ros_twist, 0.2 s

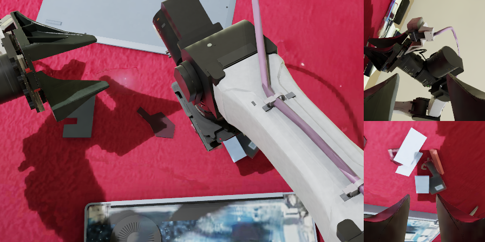R 384 -40 44, 20 -6 -98, 45 -88 14, 35. L 438 140 159, 45 -88 -14, 47 11 87, 65. Camera 158 12 702, 35 2 -94, 1 -100 -2

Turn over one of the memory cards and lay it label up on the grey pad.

right_twist: {linear: {x: 0.001, y: 0.002, z: 0.000}, angular: {x: 0.01, y: 0.00, z: 0.00}}
right_gripper: {position: 0.035}
left_twist: {linear: {x: 0.000, y: 0.000, z: 0.000}, angular: {x: 0.00, y: 0.00, z: 0.00}}
left_gripper: {position: 0.066}
